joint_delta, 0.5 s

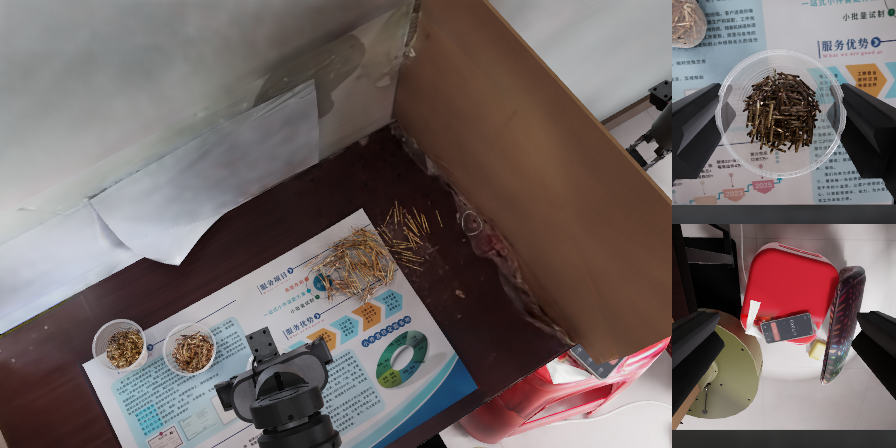R joints -50 60 86 -105 43 140 17, 398 -419 129, 0 1 -100, 0 -100 -1, 78. L joints -25 98 45 -100 -93 41 -96, 431 110 47, 26 -2 -96, -11 -99 -1, 60. Camera 266 117 972, 29 -18 -94, -51 -86 0

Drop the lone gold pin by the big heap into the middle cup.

L500500500500501500499517
